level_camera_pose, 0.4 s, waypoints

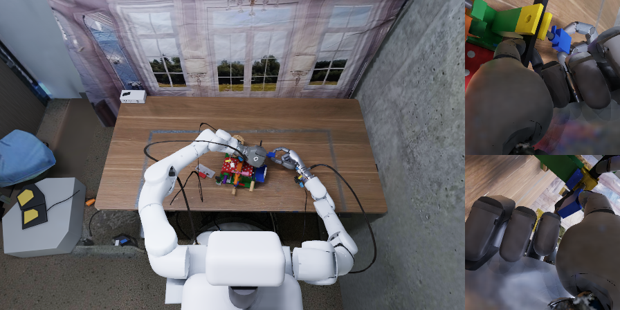R 219 1234 675, -96 25 16, -21 -21 -95, 27, tips -65 -142 233, -62 -177 233, -26 -135 139, -12 -143 129, 5 -151 122. L 140 1234 656, 23 74 63, 96 -7 -27, 6, tips -63 160 215, -63 174 215, -32 147 125, -13 153 117, 9 153 118. Camera 1335, 1 88 48, 100 -1 0
R555808419404525516479479405027t500500500i500500500m500500500r500500500l500500500 L535808414523574563596493473006t500500500i500500500m500500500r500500500l500500500

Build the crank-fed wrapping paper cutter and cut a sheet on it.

R555808419404525516479479405001 L535809415523574564596493473000
